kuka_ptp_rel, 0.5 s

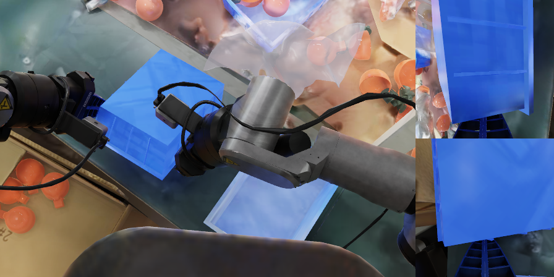R joints -56 -32 63 -95 125 -62 101, 351 46 105, 13 41 -90, 86 -50 -11, 0. L joints -43 69 -62 -91 -86 -32 15, 426 211 111, 31 -47 -83, -75 42 -51, 0. Camera 119 -17 932, 30 3 -95, 8 -100 0

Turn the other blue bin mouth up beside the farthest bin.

R: PTP_REL {A1 -1.71, A2 -1.60, A3 0.20, A4 -10.64, A5 6.37, A6 -7.62, A7 9.74}
L: PTP_REL {A1 2.82, A2 3.96, A3 4.42, A4 -3.72, A5 9.01, A6 -0.57, A7 8.65}
